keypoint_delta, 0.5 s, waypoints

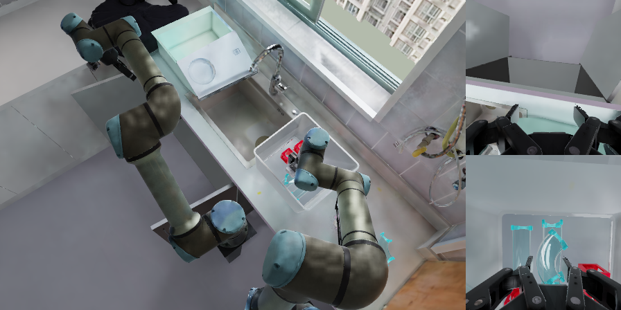R 270 1145 446, 0 100 0, -63 0 78, 52. L -450 1030 874, 37 93 6, -63 20 75, 88. Camera 1928, 0 91 42, 100 0 0

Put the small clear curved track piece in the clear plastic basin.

R590352432518493493486502437 L500500500500500500500500500
